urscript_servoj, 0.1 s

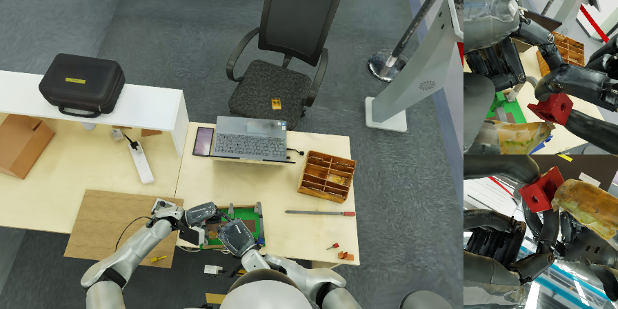R joints -45 0 67 -116 78 53 28, 320 58 293, 61 12 -78, 46 75 48, 20, tips 28 112 124, 18 140 134, 2 107 74, -19 110 78, -39 109 74. L joints -43 29 -46 -95 4 -26 -21, 319 65 297, -47 -76 -46, -77 61 -21, 36, tips 55 -109 117, 59 -152 130, 28 -105 68, 7 -114 72, -12 -119 68. Camera 74 43 1320, 46 1 -89, 5 -100 1
servoj([-0.7794, 0.0079, 1.1723, -2.0178, 1.3541, 0.9170, 0.4857]) # right
rq_move(199) # right
set_thumb([0.028, 0.112, 0.124]) # right
set_index([0.018, 0.140, 0.134]) # right
set_middle([0.002, 0.107, 0.074]) # right
set_ring([-0.019, 0.110, 0.078]) # right
set_little([-0.039, 0.109, 0.074]) # right
servoj([-0.7461, 0.5119, -0.8044, -1.6506, 0.0736, -0.4503, -0.3689]) # left
rq_move(159) # left
set_thumb([0.055, -0.109, 0.117]) # left
set_index([0.059, -0.152, 0.130]) # left
set_middle([0.028, -0.105, 0.068]) # left
set_ring([0.007, -0.114, 0.072]) # left
set_little([-0.012, -0.119, 0.068]) # left

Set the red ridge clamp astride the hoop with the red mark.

rq_move(255) # right
set_index([0.018, 0.139, 0.134]) # right
servoj([-0.7456, 0.5120, -0.8055, -1.6527, 0.0732, -0.4469, -0.3686]) # left
rq_move(160) # left
set_index([0.059, -0.151, 0.129]) # left
